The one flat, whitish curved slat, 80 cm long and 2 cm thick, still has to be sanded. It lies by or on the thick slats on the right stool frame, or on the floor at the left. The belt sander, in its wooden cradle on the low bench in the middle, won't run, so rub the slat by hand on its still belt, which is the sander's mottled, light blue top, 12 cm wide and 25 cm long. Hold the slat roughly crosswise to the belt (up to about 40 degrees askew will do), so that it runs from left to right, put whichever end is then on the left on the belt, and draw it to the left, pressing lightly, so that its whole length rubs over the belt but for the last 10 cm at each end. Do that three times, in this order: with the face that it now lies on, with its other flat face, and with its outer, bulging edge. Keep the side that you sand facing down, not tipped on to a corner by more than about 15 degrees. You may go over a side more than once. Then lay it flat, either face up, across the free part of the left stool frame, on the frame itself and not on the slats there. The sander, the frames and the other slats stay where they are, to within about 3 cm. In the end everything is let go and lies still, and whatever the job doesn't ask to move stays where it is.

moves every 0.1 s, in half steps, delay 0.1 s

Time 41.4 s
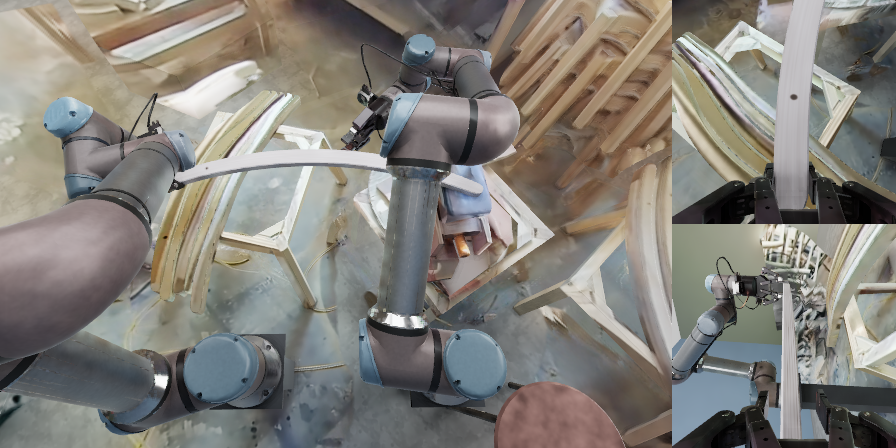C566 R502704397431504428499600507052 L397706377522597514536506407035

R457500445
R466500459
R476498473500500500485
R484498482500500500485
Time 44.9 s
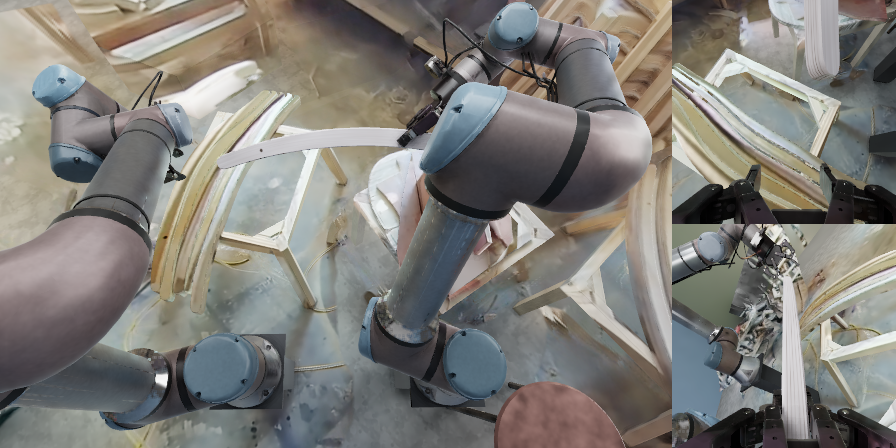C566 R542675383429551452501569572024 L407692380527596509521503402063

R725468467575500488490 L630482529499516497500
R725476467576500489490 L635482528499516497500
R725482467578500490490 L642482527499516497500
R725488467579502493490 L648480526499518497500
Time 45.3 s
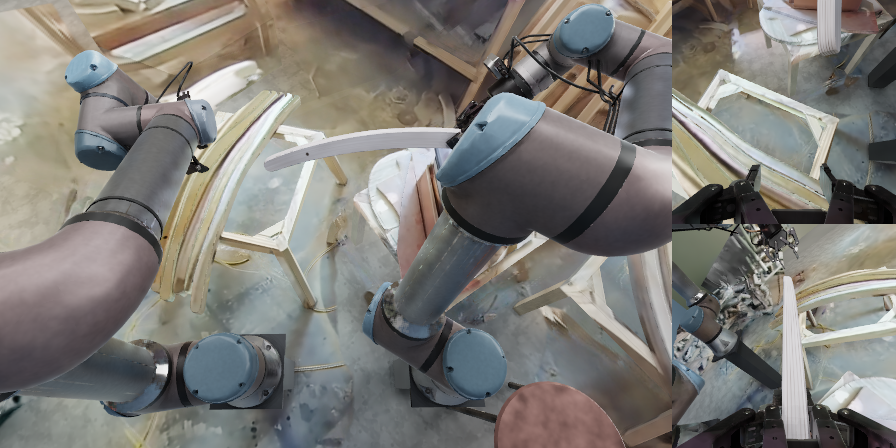C566 R569671380431567471504543590024 L423690384529596507515503401063

R727494468581502494490 L654478527499518497500
R727502468583502497490 L661476526499520497500
R727506468585502498490 L666472526499522497500
R727514468589502500490 L672468523499522497500
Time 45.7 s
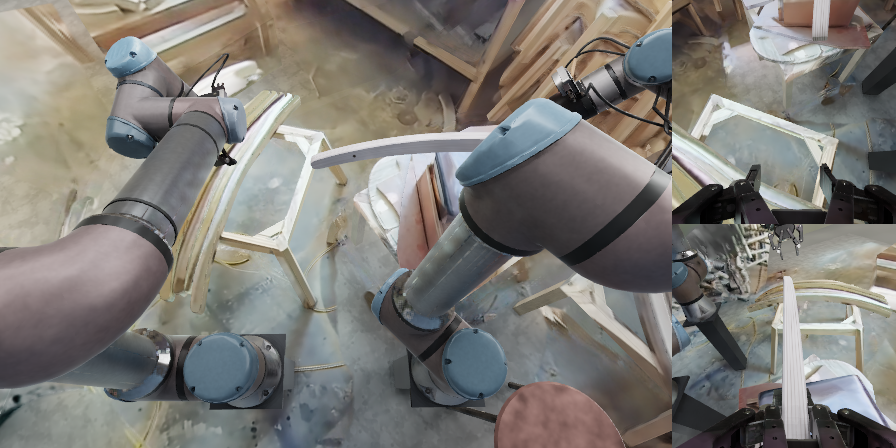C566 R596671376432573496505510599024 L442687387530595504507502400063

R725518467590502501490 L677466521499524497500
R724526469594502503490 L683466520499524497500
R724534469595502506490 L687466520499524497500
R724540469599502506490 L691466517499526497500
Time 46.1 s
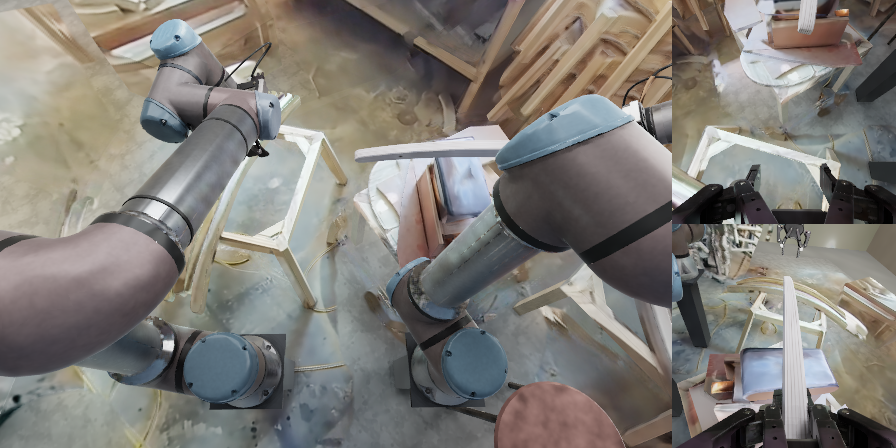C566 R623673373431568524506472596024 L463683390532595501497502400063

R722544468599502506490 L694466516499526497500
R715550469600504504490 L692468515499526497500
R710556470600504504490 L690468514499526497500
R697562473598504503490 L682472512499526497500
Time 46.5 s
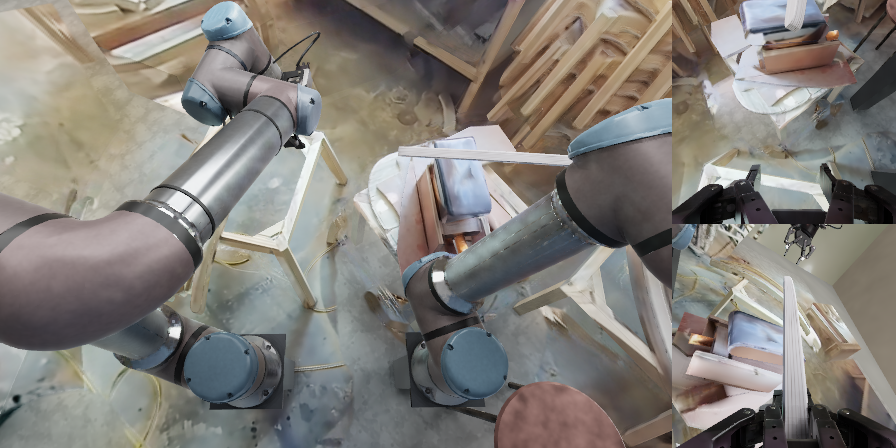C566 R648678369429551549507436577024 L486679392533594497487502401063

R687566474597506502490 L677474510500526496500
R671572474593506500490 L666480508500524496500
R661576476590508499490 L658486506500524496500
R644584478586510497490 L647494505501524498500
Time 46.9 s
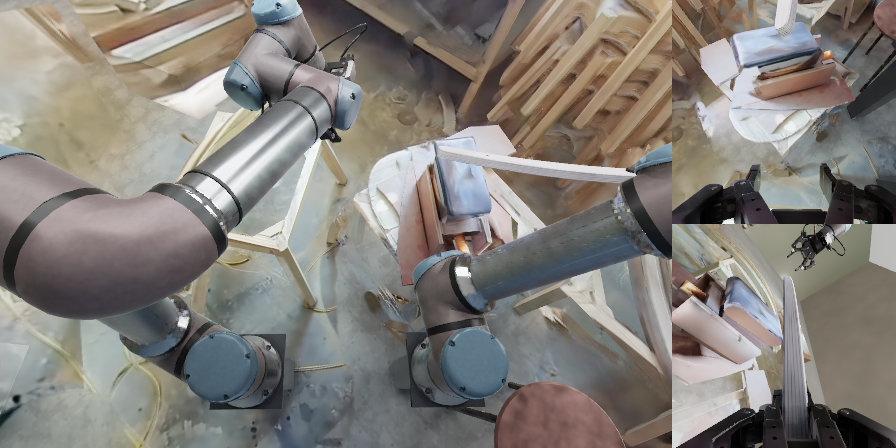C566 R670685366429527566509412546024 L507676393534594494476502403063

R631590480585512494490 L638500502501522498500
R607596483578514490490 L618510500501522498500
R586600488573516487490 L598518499499520497500
R558590490558514486490 L573524496499514497500
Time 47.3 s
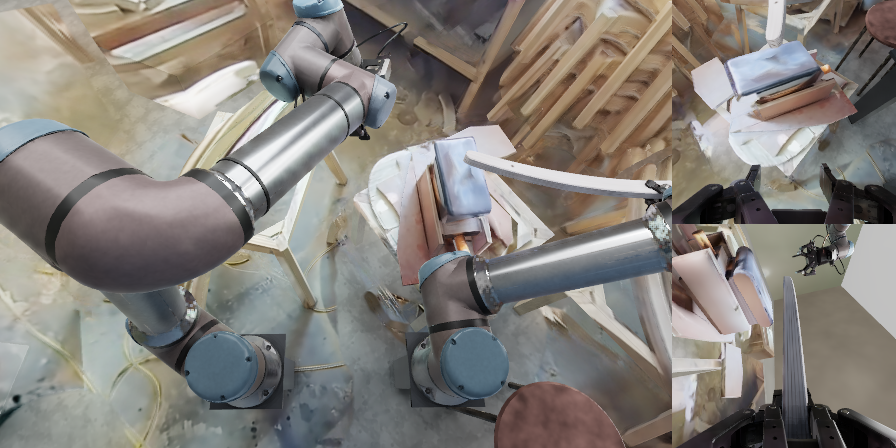C566 R685695364433504574507401513024 L522676394534594491467502405063

R535580494547512485490 L550526495499510497500
R520564497535508482490 L533522493
R510552499526506482490 L522518494500502500500
R498542499519504485490 L515516492
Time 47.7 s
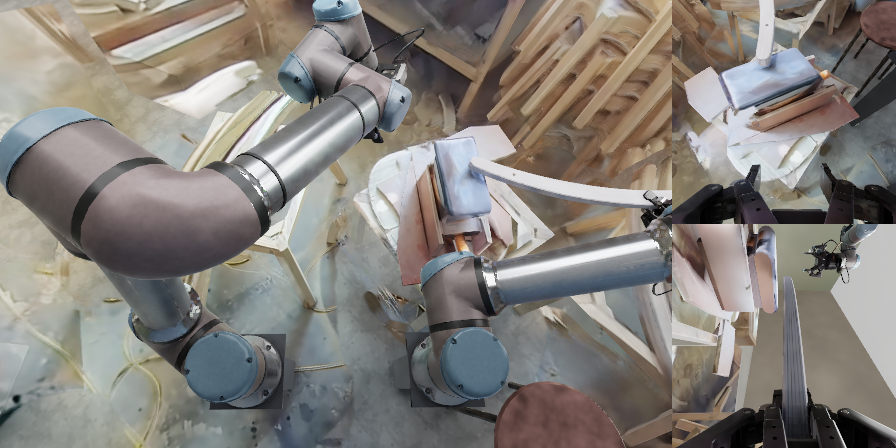C566 R689704364436495577500400493024 L528679393535593489464502407063

R490534501514502487490 L511516492
R466530509509502491490 L508514493500498500500
R443526512505500496490 L508514493
R419520520 L507514495500496500500
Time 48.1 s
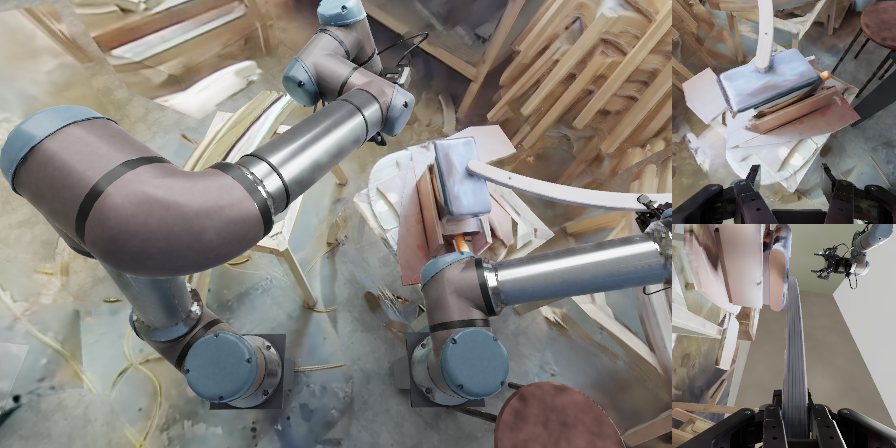C566 R687708364437493577496401488024 L530680392535593489464502407063

R402510526 L508514493
R389506528 L508514493
R382502529 L507514492
R380498528 L507514492
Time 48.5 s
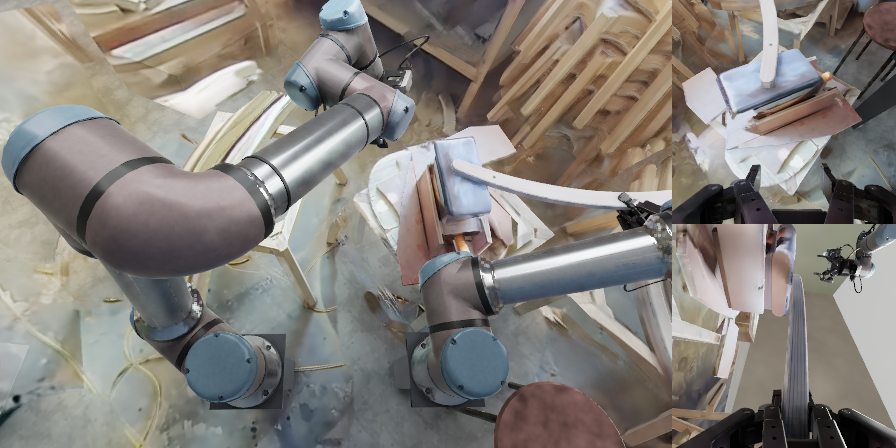C566 R675709367437493577496401488025 L531682392535593489465502406063

R380498528 L507512492502498501500
R383496527 L506512494
R386496525502498501490 L507512495502496501500
R390496522 L507510495
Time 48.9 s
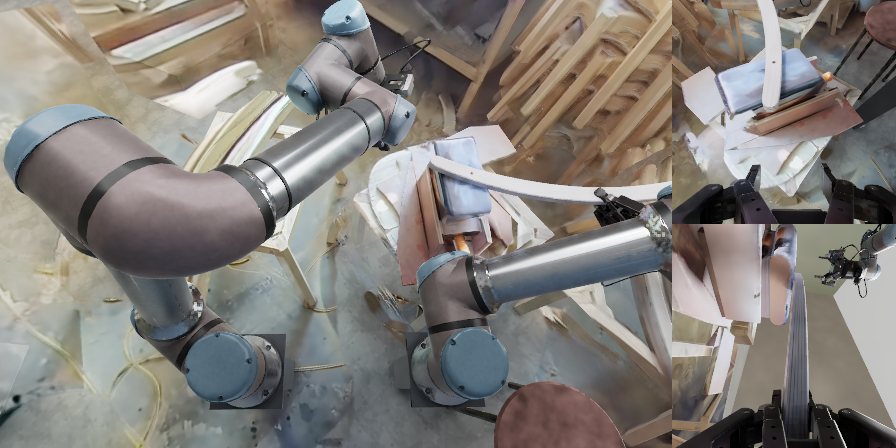C566 R661709370437493577496401488025 L532683391535593490466503406063

R393496521 L507510495
R398498520 L506508494
R404496518 L506508494
R409498517 L506508494
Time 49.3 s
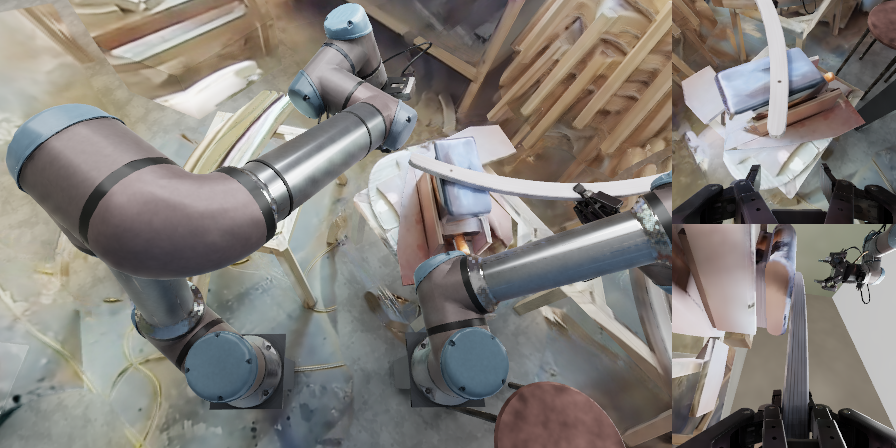C566 R649708373436493577496401487025 L533684390535593491467503406063

R414498517 L505508496500498500500
R435498510 L502506496
R455498507 L501504498
R475500505 L501504498
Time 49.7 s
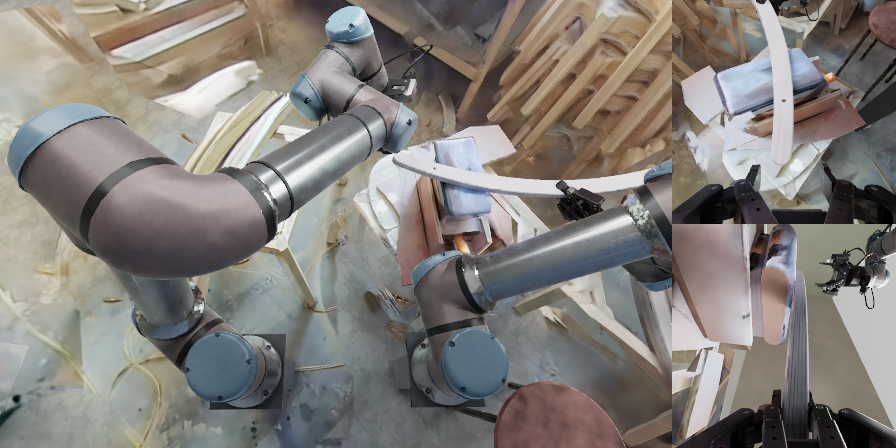C566 R640708375436493577496401487025 L533685390535593491468503405063

R487500502
R495500502
hold
hold
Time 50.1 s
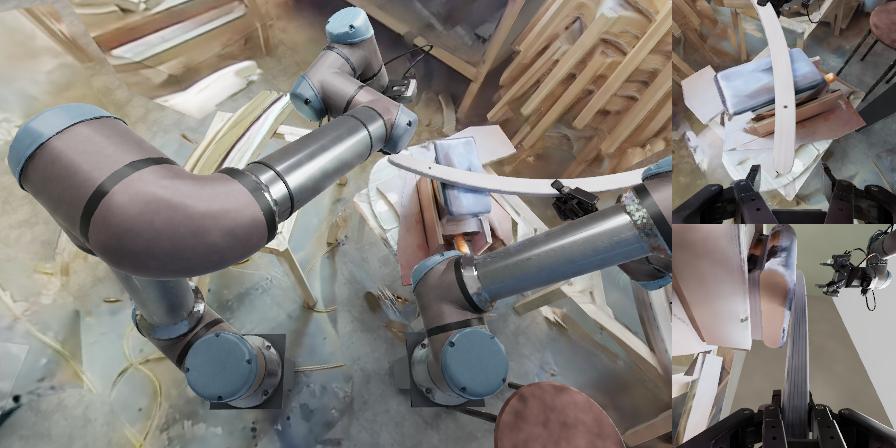C566 R638708375436493577496401487025 L533685390535593491468503405063

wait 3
L510524503497502501500
L522548505495504502500
L534576505495504502500
L544596503495504502500
L541596500
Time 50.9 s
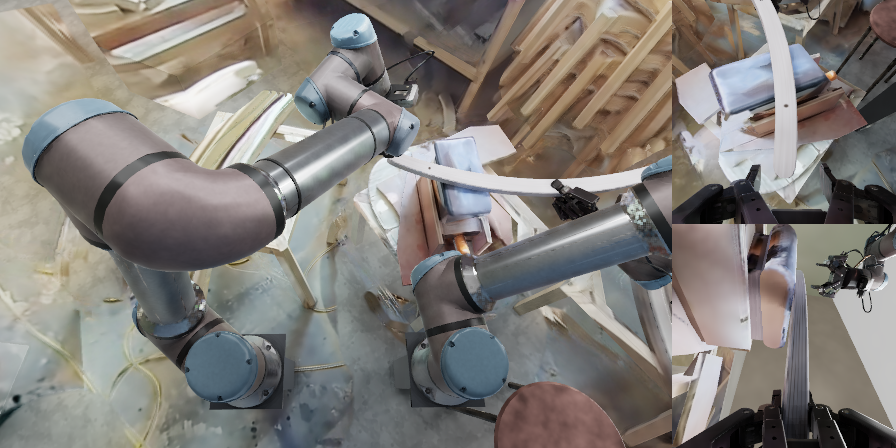C566 R638708375436493576496401487025 L536691390534593489467501406063

L537590495
L529574493
L522560494
L515540494500500500486
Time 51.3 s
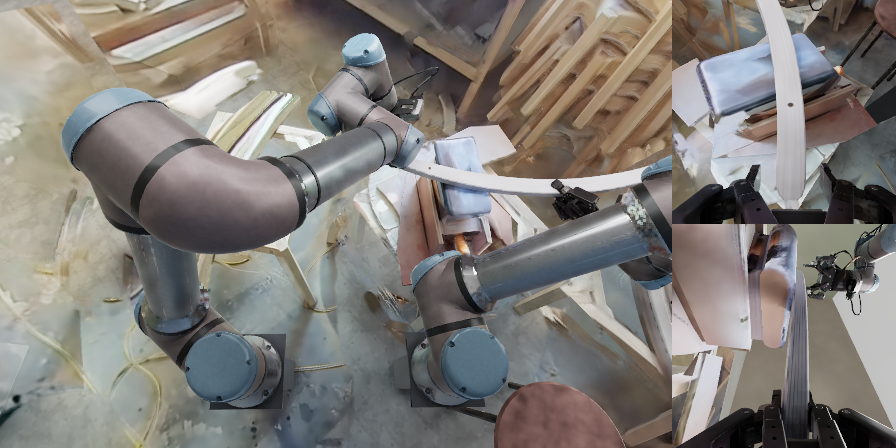C566 R638708375436493576496401487025 L540702390534593488466500406063

L509526496500500500486
L505514498500500500478
L503508499500500500478
L503504499500500500460
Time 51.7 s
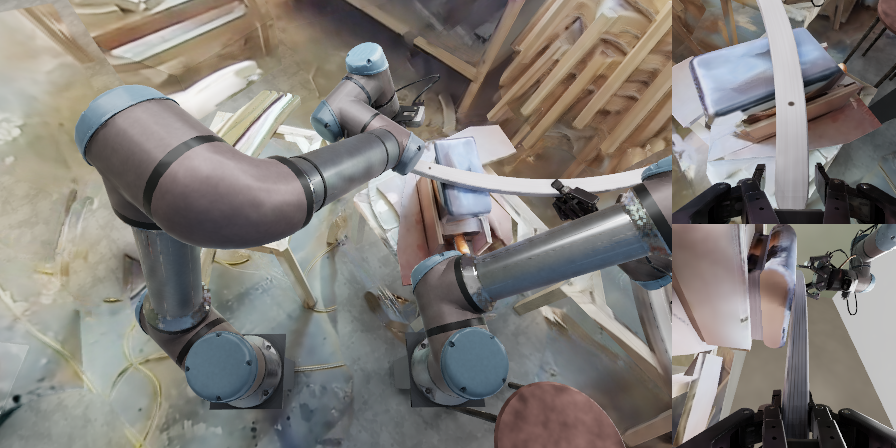C566 R638708375436493576496401487025 L541705389534593488466500406049

L502502501500500500460
L500502500500500500460
L500500500500500500460
L500500500500500500464
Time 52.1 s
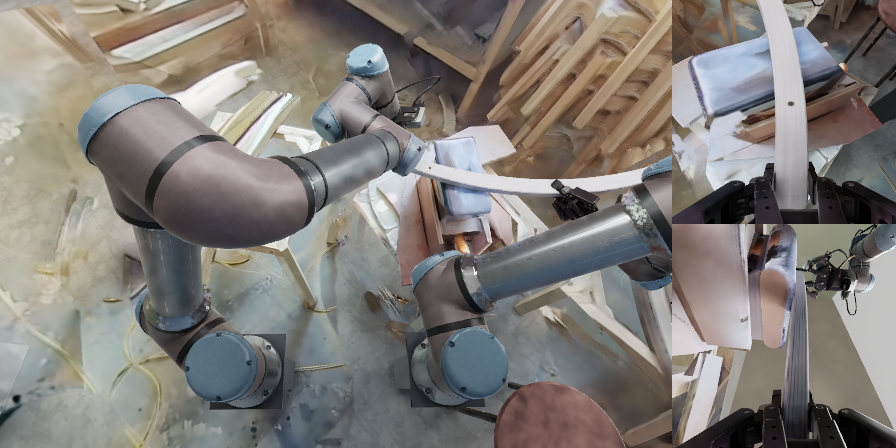C566 R638708375436493577496401487025 L541705389534593488466500406035

L500500500500500500464
R498500499500498500527 L500500500500500500464
R498500499500498500527
R501500494500498500527 L495500502
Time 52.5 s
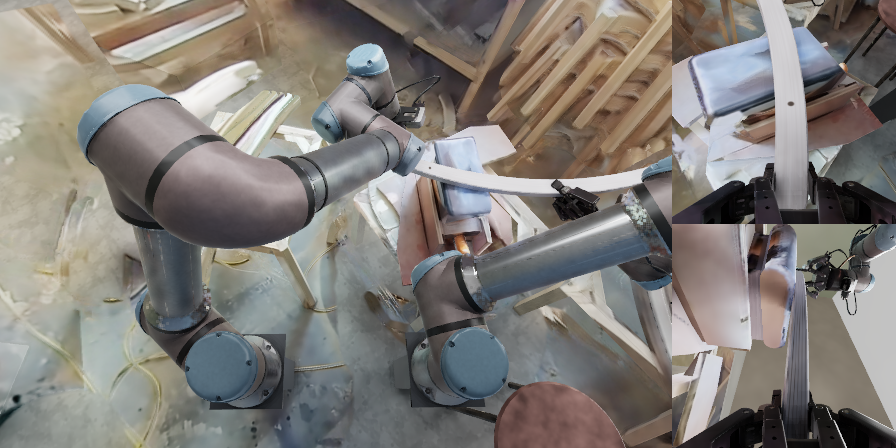C566 R638708375436493577496401487025 L541705389534593488466500406035

R505502487500498500527 L490498501
R512504474500500500518 L478498502
R518504462 L466498504
R523506449 L453498506
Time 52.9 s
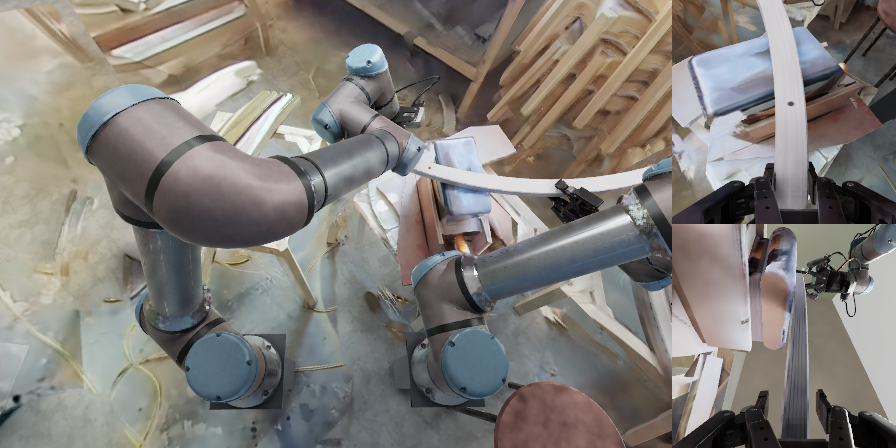C566 R639708373435493576496401487052 L540705389534593488466500406035

R527508437 L446496507501500503490
R500500500 L500500500500500500490
R500500500
R495498513 L509500500
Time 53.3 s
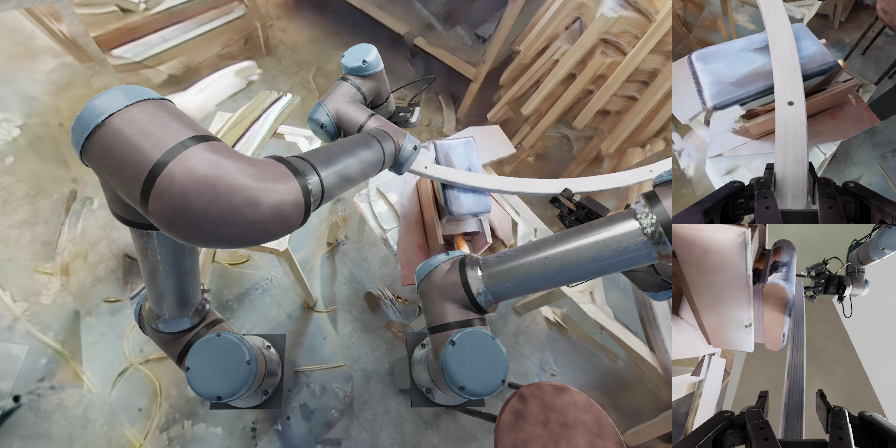C566 R641709369436493576496401487052 L538705389533593488466500406035

R495498509 L510500499
R498498504 L510500499
L507498499
L505498498
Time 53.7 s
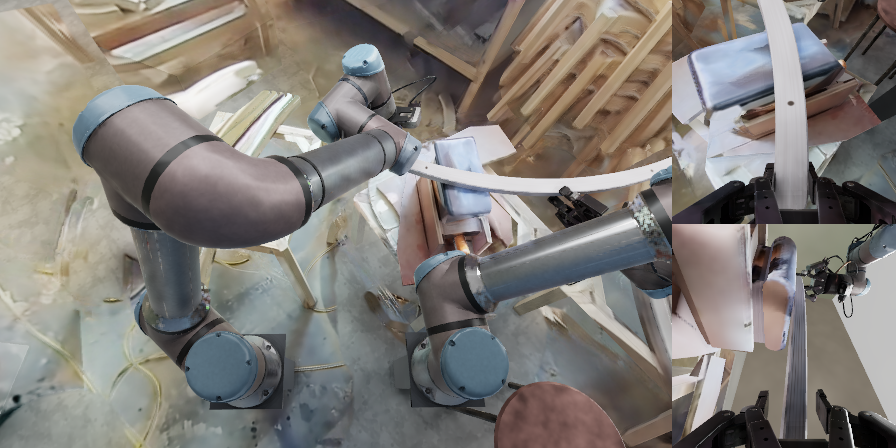C566 R640709370436493576496401487052 L539705389533593488466500406035

L504498500
hold
hold
hold
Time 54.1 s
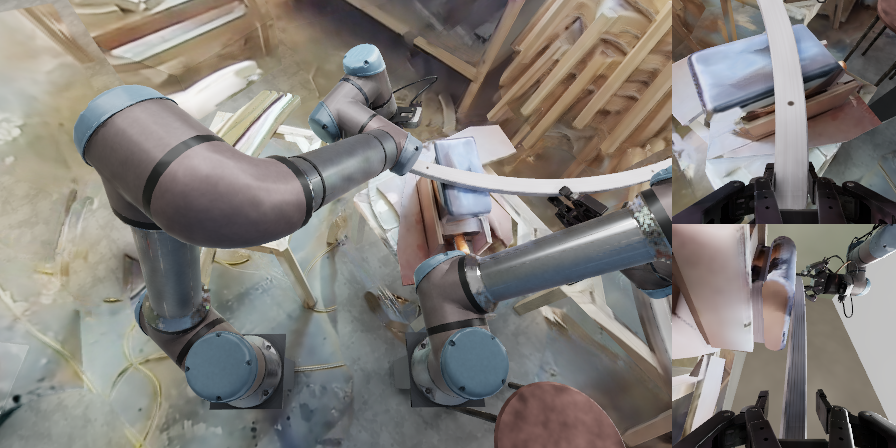C566 R640709370436493576496401487052 L540705389534593488466500406035

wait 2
R500500500501500498516 L489500499
R500500500501500498516 L479500497
R500500500500500500516 L473498499
R500500500500500500516 L469498499
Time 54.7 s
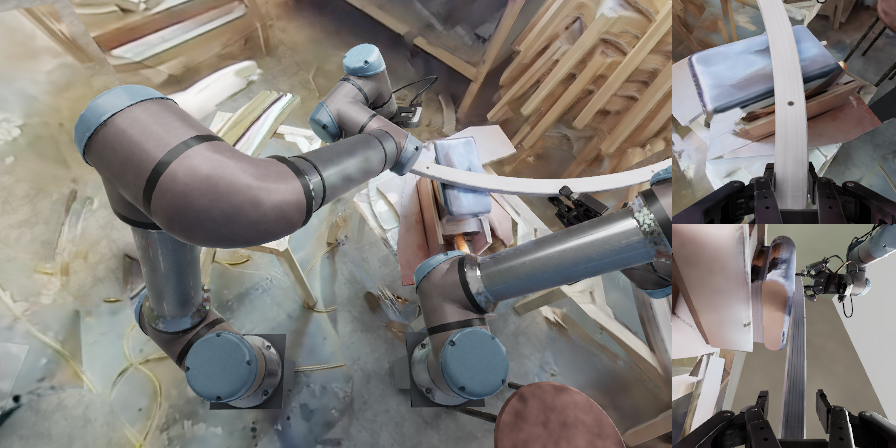C566 R640709370436493576496401487067 L539705389534593488466500406035

L461498501
L455496503
L444496506501498503490
L435496506
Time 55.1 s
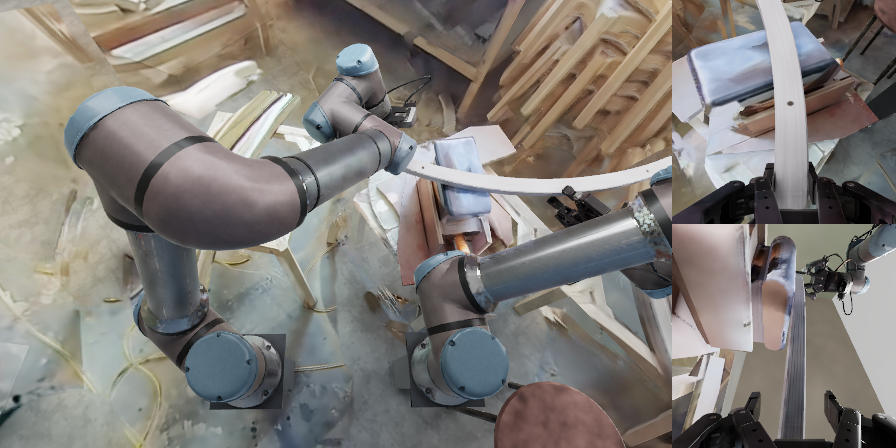C566 R640709370436493576496401487068 L535705389534593487466500406035

L434500508
L434504508
R503502490496498500500 L432506508
R506502481490496501500 L428506511
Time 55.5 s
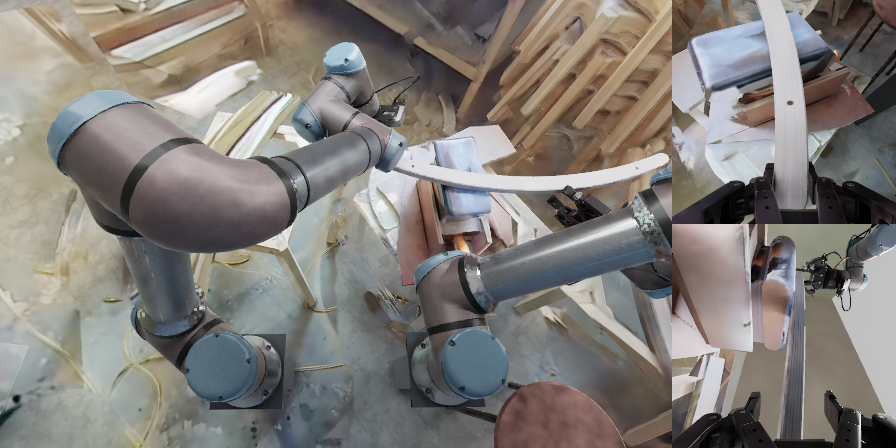C566 R640709370436493576496401487068 L529705390534593488466500406035

R504498472484492500500 L419504511501500503490
R500496466478490502500 L411502513503500504490
R489490467474488502500 L402500513505500503490
R500500500500500500500 L500500500500500500490
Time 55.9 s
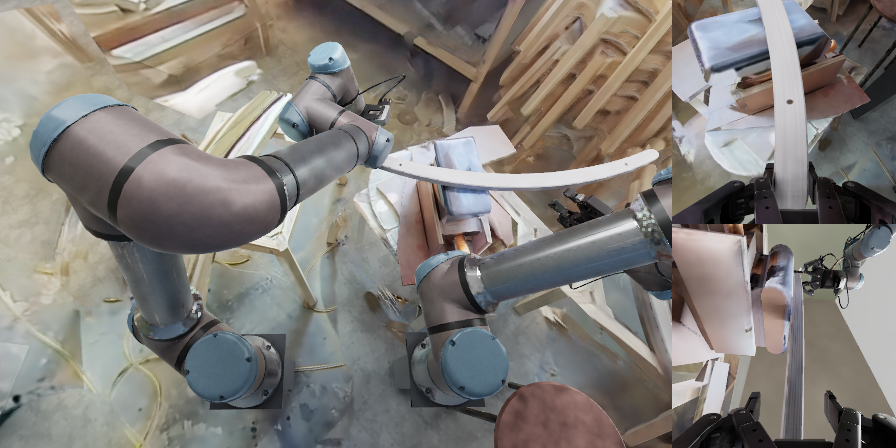C566 R640708367433497574497400494068 L522705391533594488466500406035

R500500500500500500500 L500500500
R503502506 L517500498
R503504504 L517500498
L513500498
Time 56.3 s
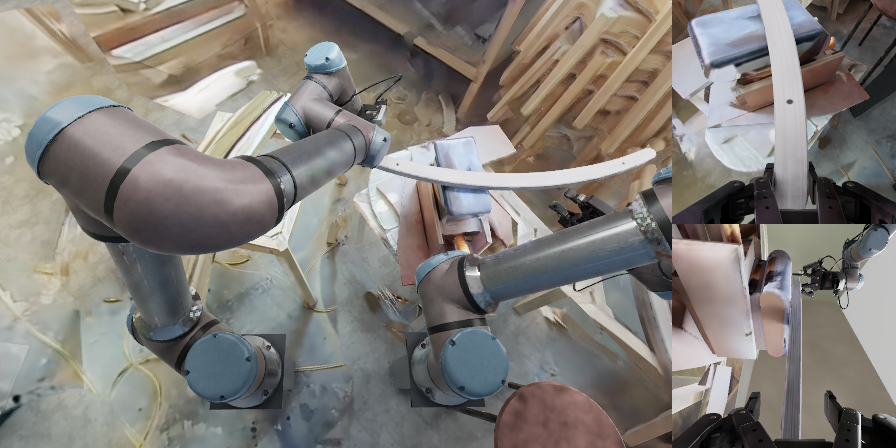C566 R640708367433498574497400494068 L521705391533594488466500406035

L505500498
hold
hold
hold
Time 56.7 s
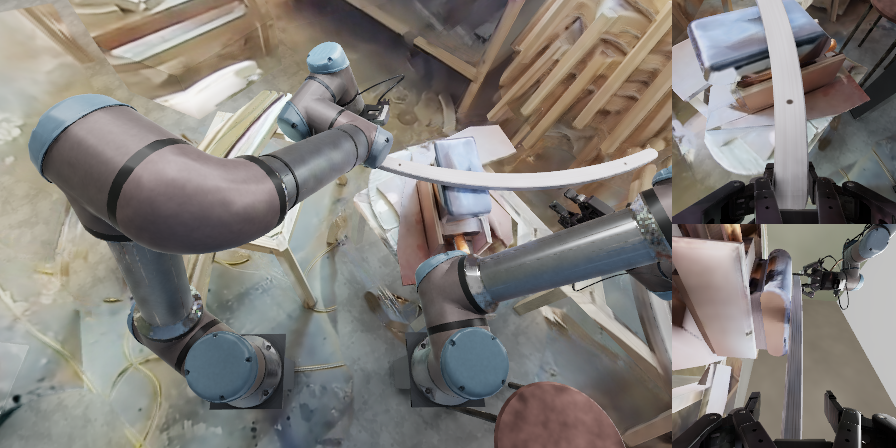C566 R640708367433497574497400494068 L522705391533593488466500406035

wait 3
L489500499
L479500497
L471498498
L464498499
L450496500
L440494502504500502490
L441494504
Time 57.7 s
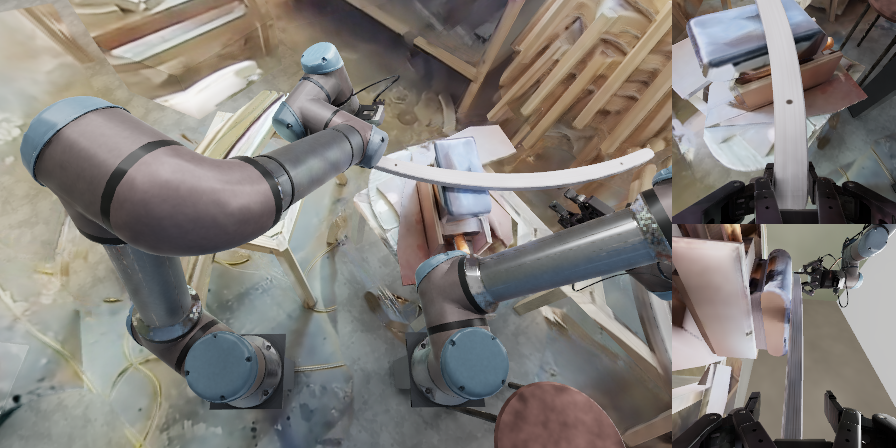C566 R640708367433497574497400494068 L518705391534593488466500406035

L445494504
L486498501499498502490
L523502499495498502490
L558504497493498501490
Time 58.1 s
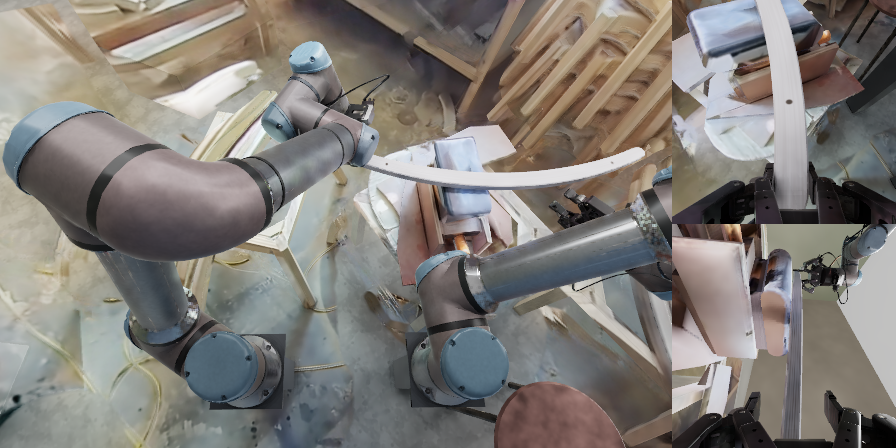C566 R640708367433497574497400494068 L513704391533594489466501406035

L583506497491498500490
R502500492496498500500 L564506499493500501490
R505500482493496501500 L538504502
R500500500500500500500 L500500500500500500490
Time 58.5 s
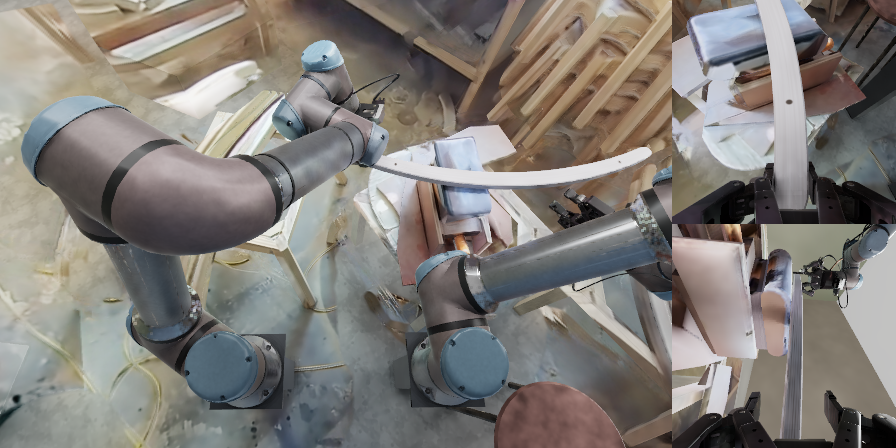C566 R640708366433498574497400495068 L519705391533593487467498406035

R500500500
R500500504
R498500504 L496500500
L496498500
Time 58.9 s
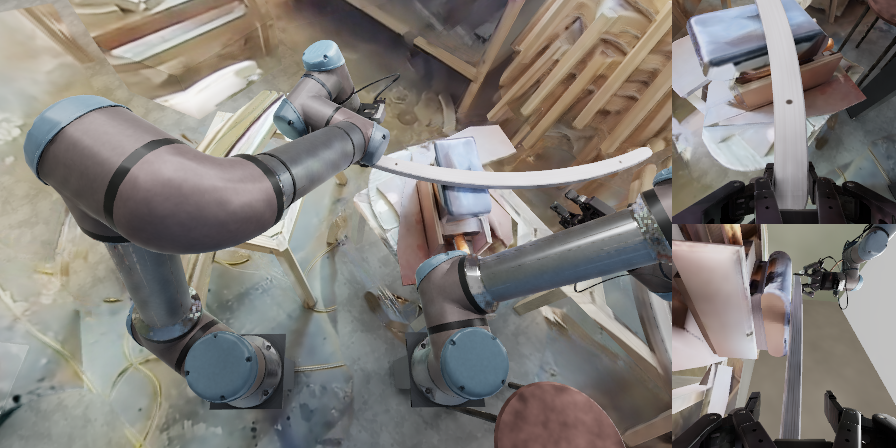C566 R641708366433498574496400494068 L519705391533593487467498406035

L496498500
hold
hold
hold
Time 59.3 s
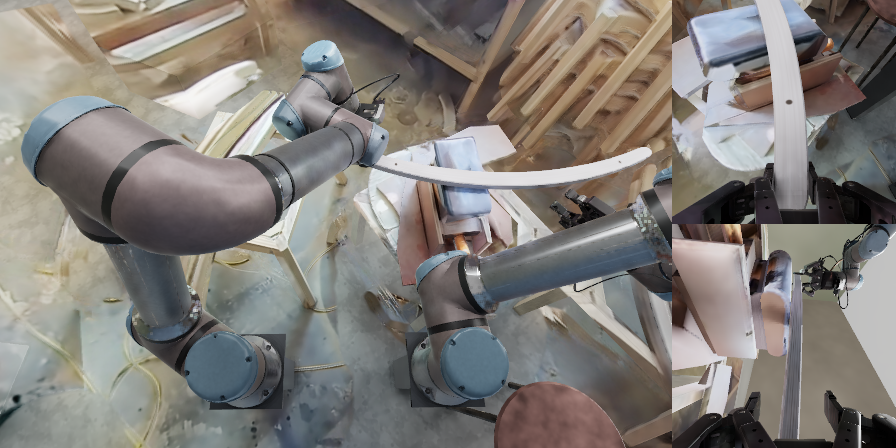C566 R641708366433498574496400494068 L519705391533593487467499406035

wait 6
L491500500
L481500497
L474500497
L467500498
L455498498502500501490
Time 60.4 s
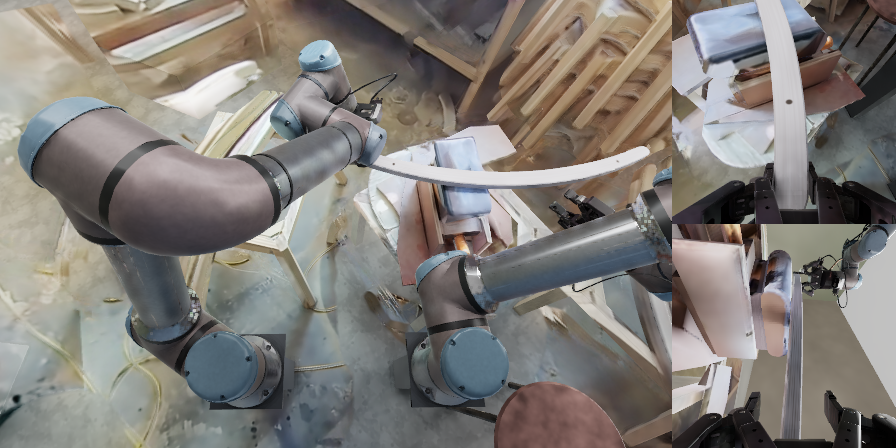C566 R640708366433497574497400494068 L517705391533593487467498406035

L444498499
L450498500
L459498500
L498500499
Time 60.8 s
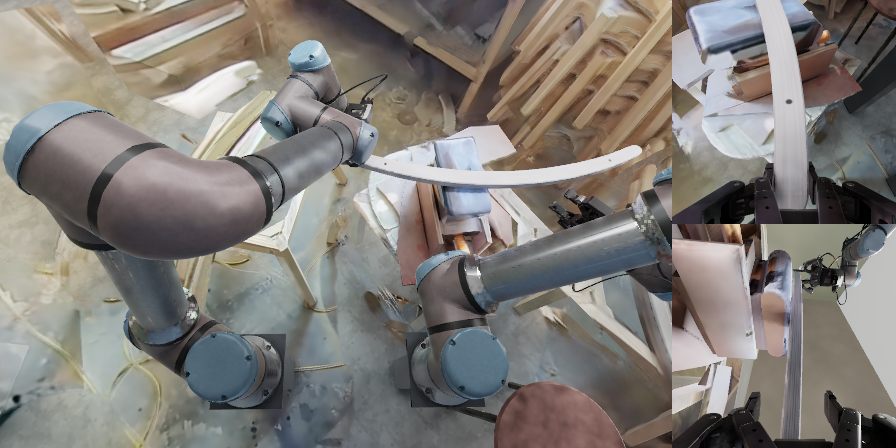C566 R640708366433497574497400494068 L511705391533594487467499406035

L536502497495500502490
L568504496493500501490
L593506496488500501490
R503500490493498501500 L569504499493500501490
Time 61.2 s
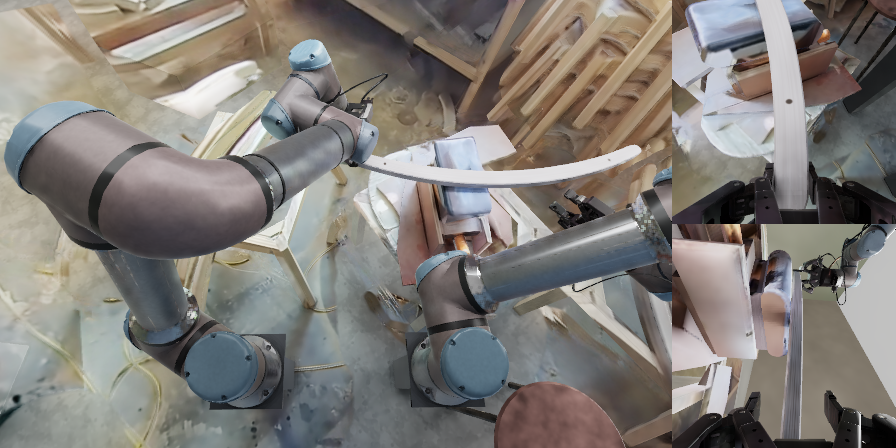C566 R640708366433498574497400494068 L515705391532594486467497406035

R506500481488496501500 L538502502
R500498470481492501500 L486500504502500501490
R495494463474490502500 L446500507507502499490
R480488466468488501500 L415500511512502499490
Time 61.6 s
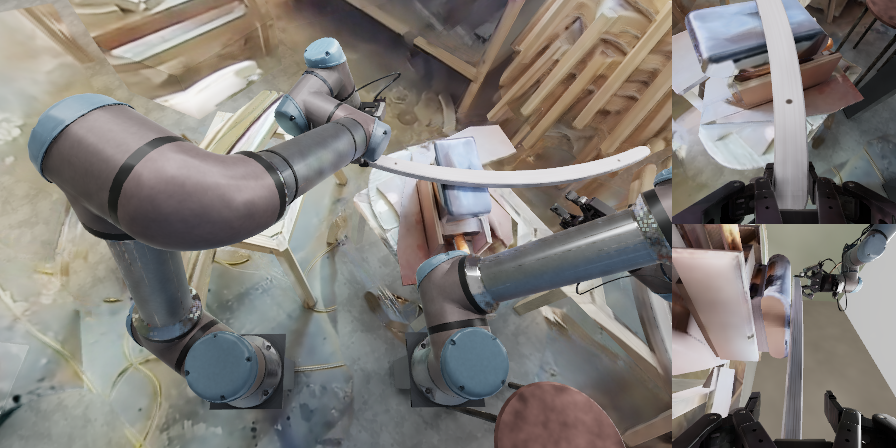C566 R641708364432501573497400499068 L518705391532594484467495406035

R466482470462486502500 L391498512513502500490
R445476479459486500500 L383498509513502500490
R431470490456486501500 L378498507512502499490
R411466500454486500500 L376498501511500501490
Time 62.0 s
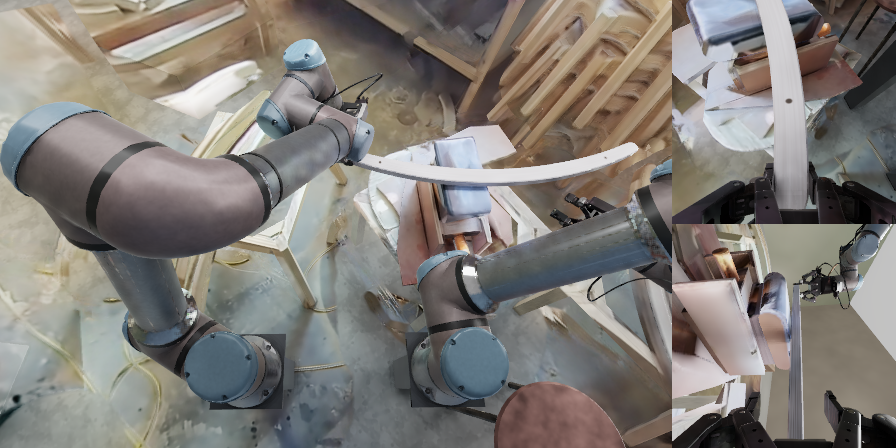C566 R636706360428512568498401515068 L505705393531594489466500406035

R399462506452486501500 L376500498509500500490
R383458514450486500500 L376500494506498501490
R371454519448486499500 L377500492
R361452522446488498500 L377500488504498502490
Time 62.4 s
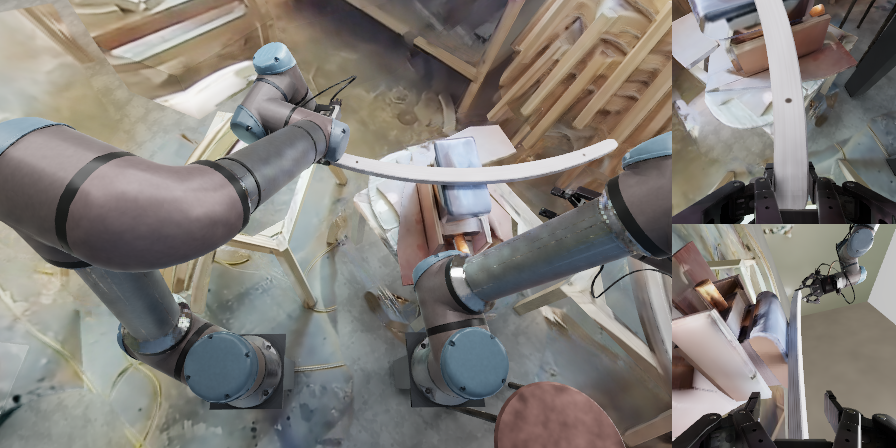C566 R624701362424525560496406534068 L491705393531595492467503406035

R352450525446488498500 L376500485
R343450526446490495500 L377500483503498504490
R336452525446490495500 L378498482
R330452524446492495500 L378500482501496503490
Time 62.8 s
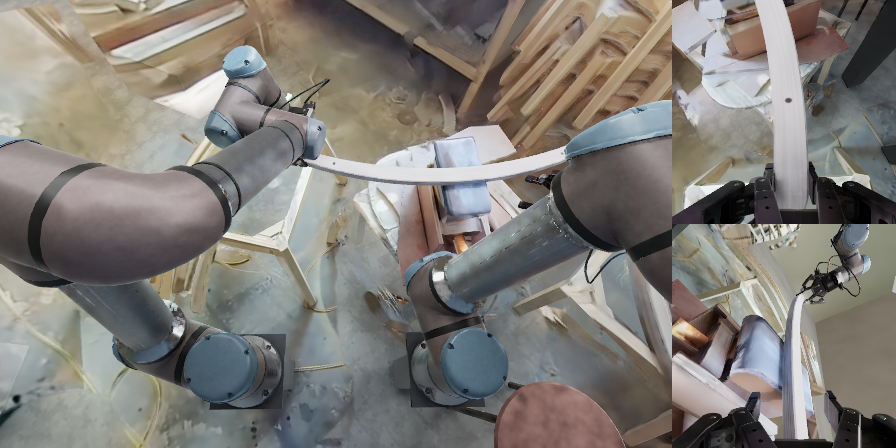C566 R606695365421538549493416554068 L476705391530595494468504406035

R327454522446494495500 L377500479
R326456519447496494500 L378500477501496503490
R324458514447496494500 L378500477
R324462509447498492500 L379500475503498504490
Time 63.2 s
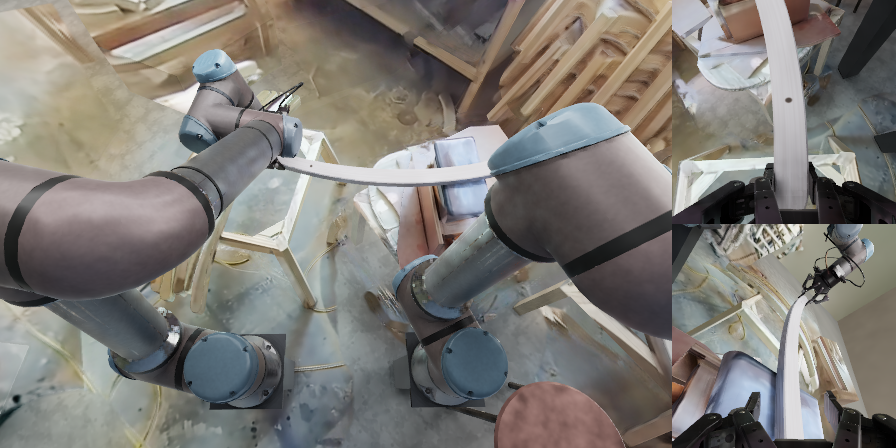C566 R586689368421549537490431571068 L461705389529596494469504405035

R324466505448498490500 L377500474
R326470501448500490500 L378500473503498504490
R330474499451502489500 L378500473
R335478494453502490500 L379502471503498504490
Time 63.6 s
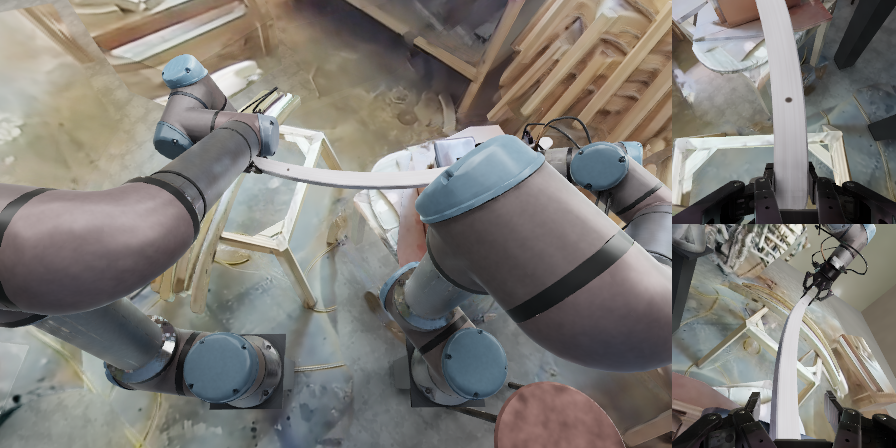C566 R565685369423559524487448585068 L446705386528596495470504405035

R338482492454504489500 L379502471
R346488489457504488500 L380502469
R352492488457504488500 L380502469501498503490
R362498486461506488500 L380502469
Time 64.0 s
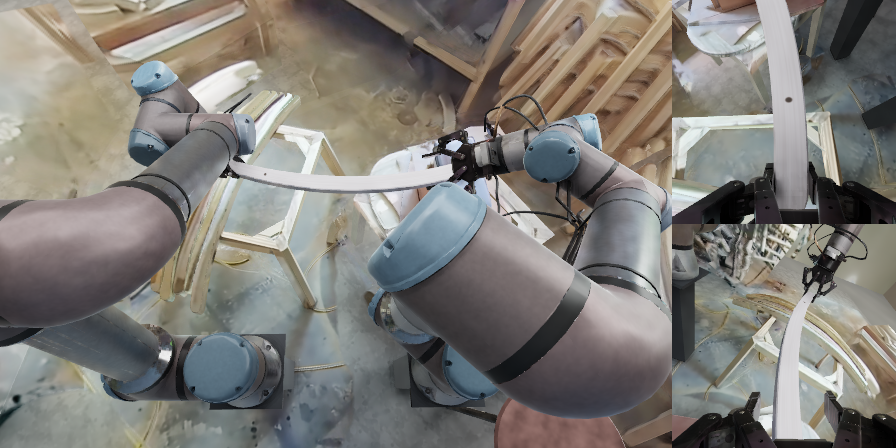C566 R546683368426566513486466593068 L432706383526596496470504405035

R371502487461506488500 L380502469501498503490
R381508488466506488500 L381500472503498504490
R391514486468506487500 L381502472
R408520489471504486500 L386502472502500505490
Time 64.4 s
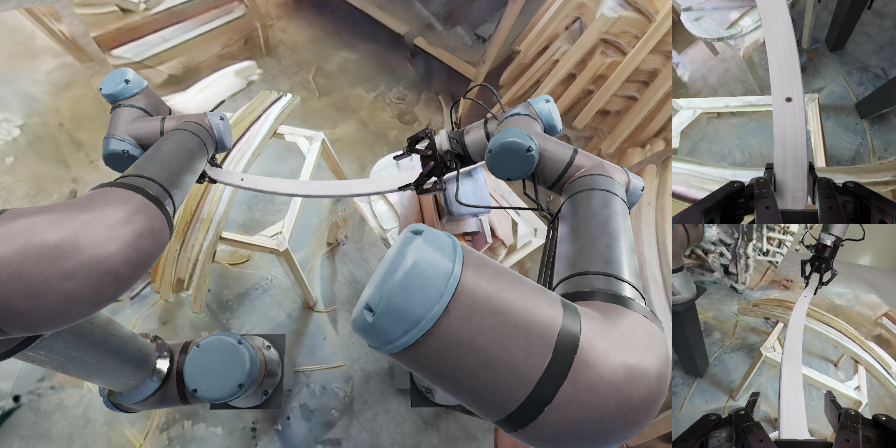C566 R530683367430571505487481597068 L417706379525597497471504404035

R422524489474504488500 L390500472
R440526493479504489500 L406500476
R455524494484504491500 L422500480
R472518496489502494500 L446500487
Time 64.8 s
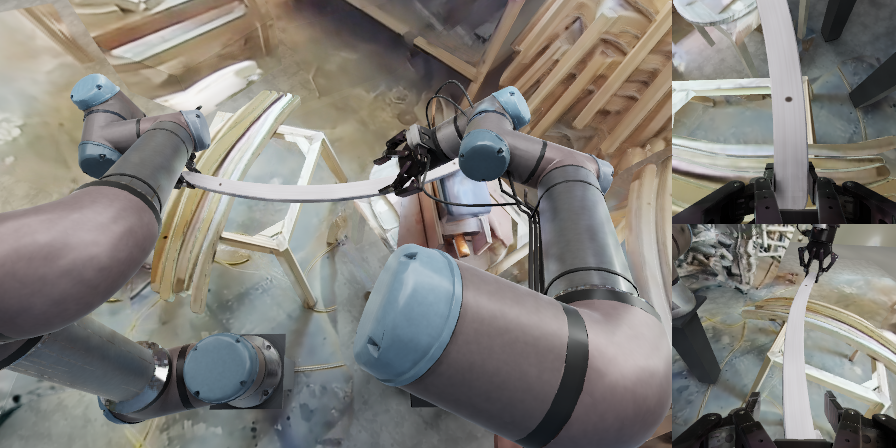C566 R522686365434575499488492599068 L405706376523597497471504404035

R483512498493502496500 L468500492
R492508498 L482500495
R496506500 L492500498
R498504499
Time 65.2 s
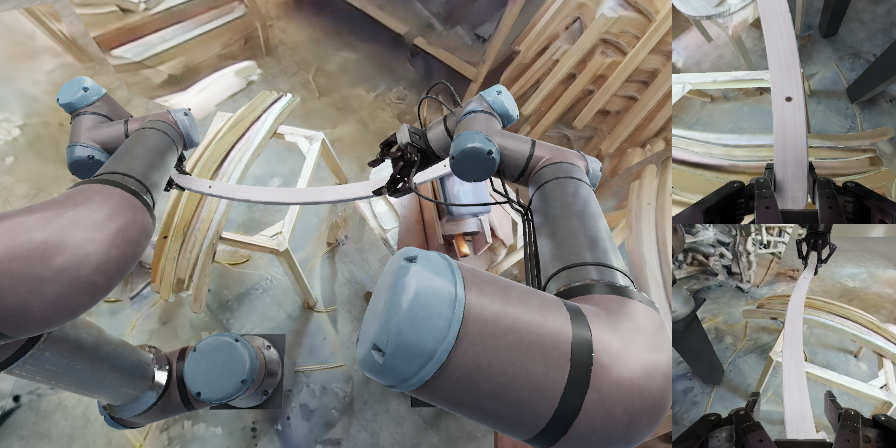C566 R520687365435576497489494599068 L401706375523597497471504404035

hold
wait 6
R486518504502496501500
R471536507502494501500
R450562512501492503500
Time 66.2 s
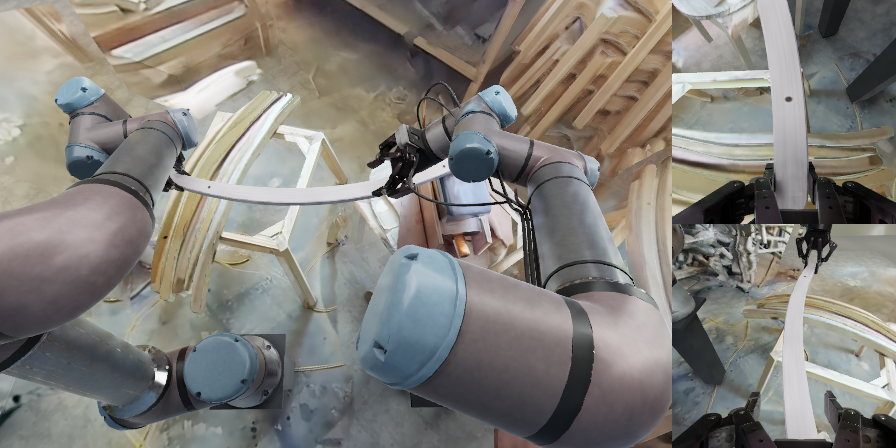C566 R519688365435576496488495599068 L400706375523597497471504404035

R432584516501490503500
R427590513501490503500
R426590510501492503500
R434578505
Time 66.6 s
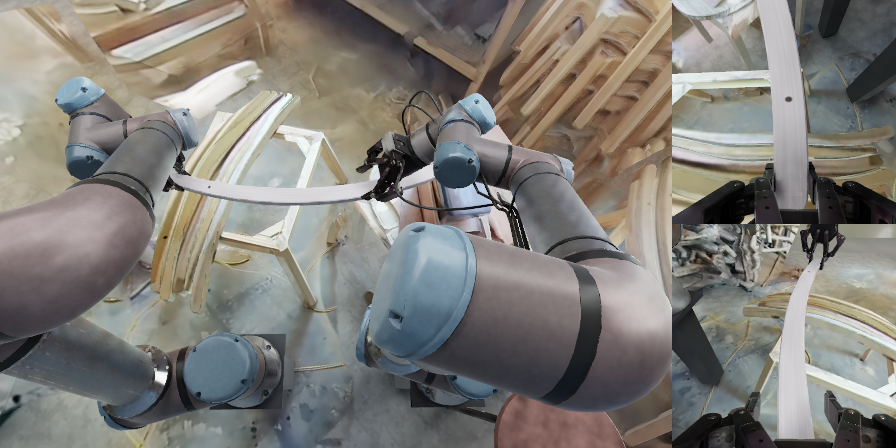C566 R511698367434575494484494599068 L400706375523597497471504404035

R443566501
R455550498
R465540497
R476526498500500500490
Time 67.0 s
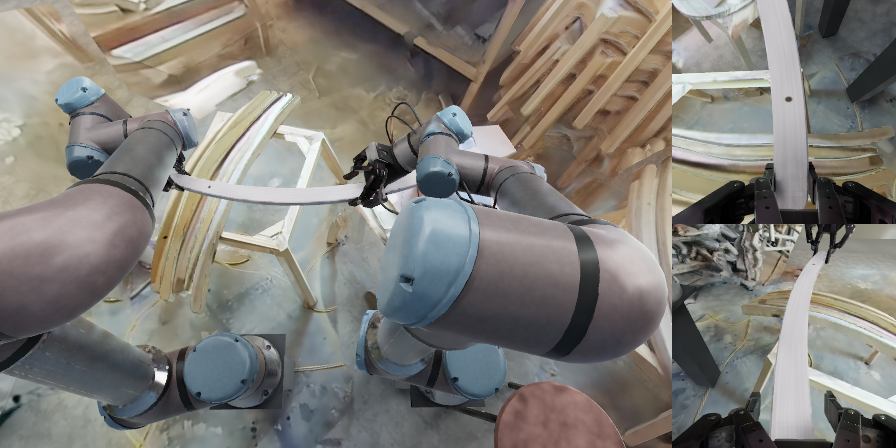C566 R505706367434575493483494598068 L400706375523597497471504404035

R485516499500500500490
R491508500500500500482
R496504500500500500482
R497502501500500500460
